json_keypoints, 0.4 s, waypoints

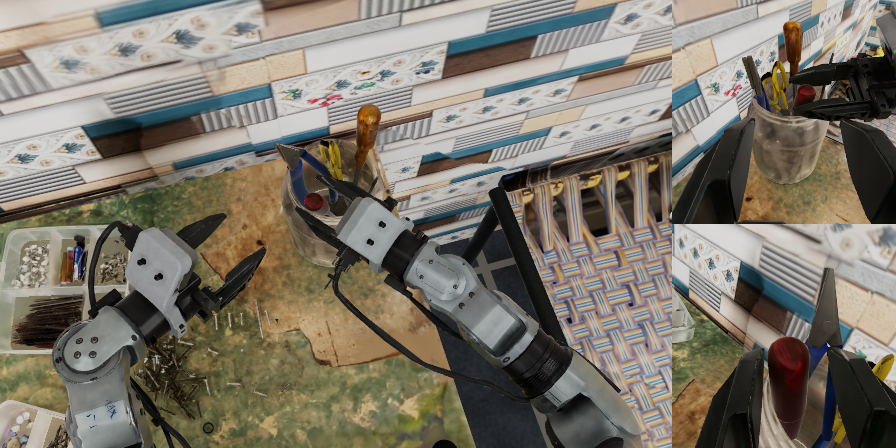R 412 0 188, 76 64 -9, 64 -72 26, 34. L 363 88 238, 55 -80 -22, -82 -57 1, 50. Camera 129 43 828, 36 -8 -93, -23 -97 0
{"right": {"points": [320.3, -76.8, 198.5, 394.5, 19.7, 180.5, 429.2, -19.7, 194.9]}, "left": {"points": [296.6, 184.0, 264.1, 334.4, 67.8, 238.2, 391.6, 107.4, 237.3]}}

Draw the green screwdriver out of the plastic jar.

{"right": {"points": [285.0, -94.6, 232.2, 362.3, 0.1, 218.1, 395.8, -41.2, 230.2]}, "left": {"points": [296.7, 183.8, 264.3, 334.2, 67.4, 238.4, 391.7, 107.2, 237.5]}}
